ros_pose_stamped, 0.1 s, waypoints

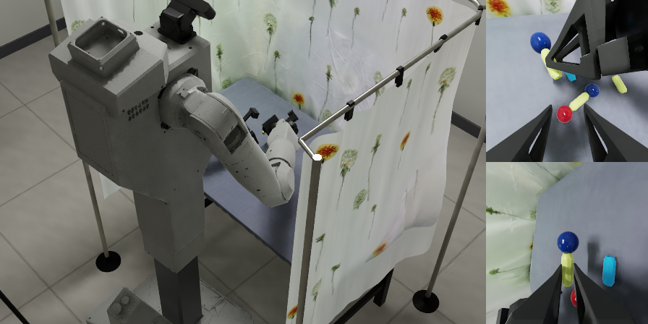R 609 64 81, 36 68 -64, 7 -70 -71, 18. L 530 80 71, 53 -39 -75, -43 -89 16, 51. Base. Head 0 57. Camera -998 -1181 1989, 53 45 -72, 65 -76 0
right_pose: {position: {x: 0.6094, y: 0.0637, z: 0.0809}, orientation: {x: -0.904, y: 0.038, z: -0.182, w: 0.385}}
right_gripper: {position: 0.0177}
left_pose: {position: {x: 0.5305, y: 0.0798, z: 0.0709}, orientation: {x: 0.917, y: -0.185, z: 0.321, w: 0.150}}
left_gripper: {position: 0.0508}
base: {forward: 0.0000, left: 0.0000, turn_left: 0.000}
head: {pan: 0.000, tilt: 0.994}

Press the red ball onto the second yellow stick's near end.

right_pose: {position: {x: 0.6094, y: 0.0636, z: 0.0808}, orientation: {x: -0.904, y: 0.036, z: -0.181, w: 0.385}}
right_gripper: {position: 0.0035}
left_pose: {position: {x: 0.5272, y: 0.0704, z: 0.0730}, orientation: {x: 0.897, y: -0.213, z: 0.346, w: 0.172}}
left_gripper: {position: 0.0518}
base: {forward: -0.0002, left: 0.0001, turn_left: -0.001}
head: {pan: 0.000, tilt: 0.993}
